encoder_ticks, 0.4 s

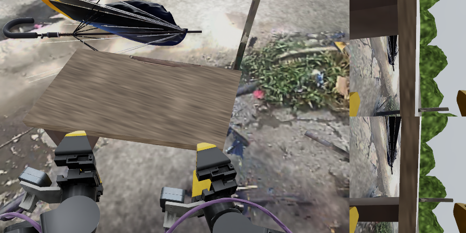R joints 74 72 28 34 56 -77, 221 -40 211, 95 31 -11, 12 -3 99, 92. L joints -65 47 26 0 -72 -105, 232 188 235, 98 14 -12, 13 -8 99, 92. Camera 3 -1 704, 55 2 -83, 1 -100 -2
2887,2872,2364,2431,2680,1168,92,1313,2588,2345,2047,1232,857,92

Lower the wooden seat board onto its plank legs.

done
